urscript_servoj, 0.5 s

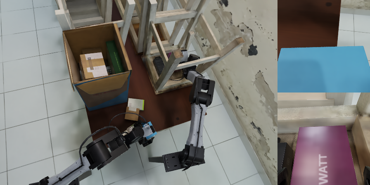R joints -21 170 122 11 -21 -15, 648 -500 86, 82 7 -56, 7 -100 -1, 90. L joints -68 152 67 50 4 3, 191 -188 67, 24 -78 -57, -96 -29 -1, 98. Camera 61 13 1082, 35 -17 -92, -19 -97 11
servoj([-0.3742, 2.9625, 2.1230, 0.1886, -0.3714, -0.2581]) # right
rq_move(21) # right
servoj([-1.1786, 2.6479, 1.1689, 0.8677, 0.0743, 0.0582]) # left
rq_move(0) # left

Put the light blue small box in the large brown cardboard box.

servoj([-0.3731, 2.9037, 2.0935, 0.3675, -0.4419, -0.1855]) # right
rq_move(19) # right
servoj([-1.1759, 2.6565, 1.1723, 0.8400, 0.0768, 0.0606]) # left
